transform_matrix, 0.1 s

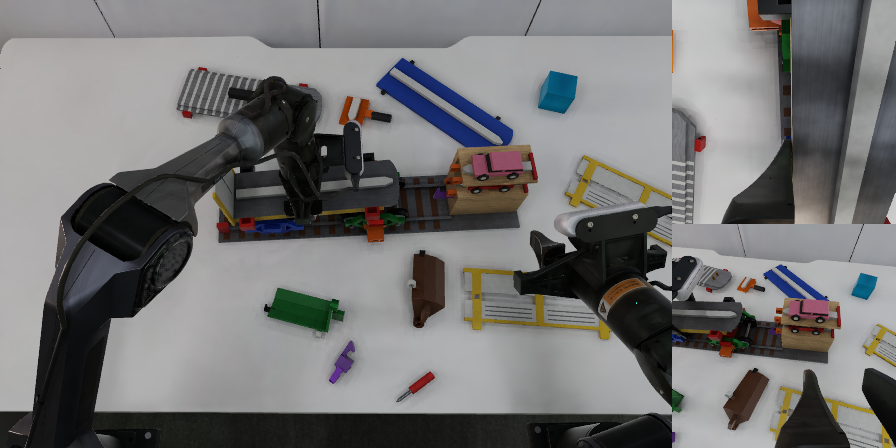R 241 -261 232, 75 14 -65, 17 -98 0, 40. L 389 49 73, 1 -6 -100, -100 -4 -1, 80. Camera 11 5 845, 38 0 -92, -2 -100 -1
right matrix: 0.639 0.174 0.749 0.241 0.109 -0.985 0.136 -0.261 0.762 -0.005 -0.648 0.232; gripper: 0.040
left matrix: 0.035 -0.999 0.008 0.389 -0.997 -0.036 -0.063 0.049 0.064 -0.006 -0.998 0.073; gripper: 0.080

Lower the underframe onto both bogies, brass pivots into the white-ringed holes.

right matrix: 0.639 0.174 0.749 0.241 0.109 -0.985 0.136 -0.261 0.761 -0.005 -0.648 0.232
left matrix: 0.034 -0.999 -0.001 0.387 -0.997 -0.034 -0.066 0.043 0.065 0.003 -0.998 0.072; gripper: 0.039
